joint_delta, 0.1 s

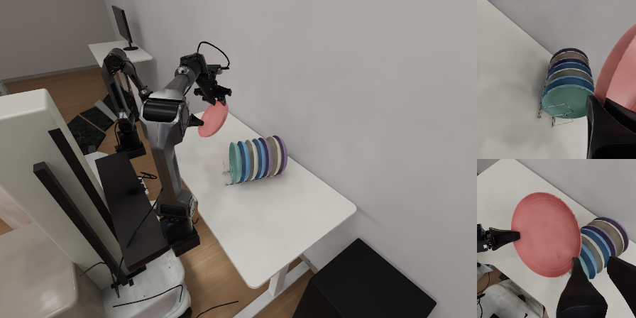R joints 48 88 -89 -15 60 11, 315 -33 413, 51 27 -81, 61 -79 11, 37. L joints -19 89 -14 20 -55 -65, 301 134 239, 75 -58 -31, -9 -56 83, 5. Camera -91 -764 805, 44 64 -64, 83 -56 0

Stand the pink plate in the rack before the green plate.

R501506493492504502499 L496489504495489502495
